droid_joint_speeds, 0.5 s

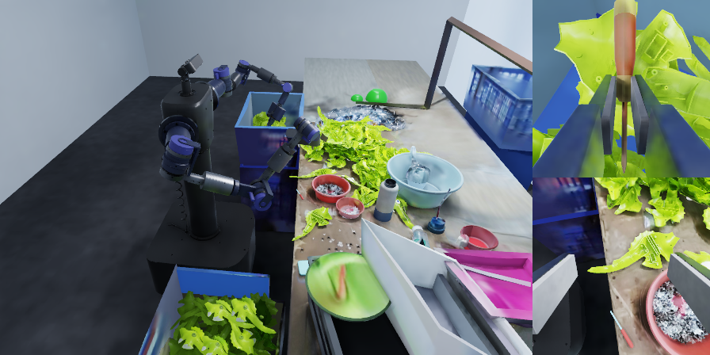R joints 156 -92 -92 -76 42 111 -35, 527 18 256, 12 66 -74, 98 -17 0, 67. L joints -3 -10 24 -99 -110 91 139, 266 685 24, -44 -26 -86, -49 87 -1, 10. Camera 494 -1560 1135, -9 82 -56, 99 11 0

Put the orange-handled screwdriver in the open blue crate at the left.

[0.00, 0.00, 0.00, 0.00, 0.00, 0.00, 0.00, 0.25, 0.07, -0.01, -0.01, 0.02, 0.02, -0.04, 0.05, 1.00]
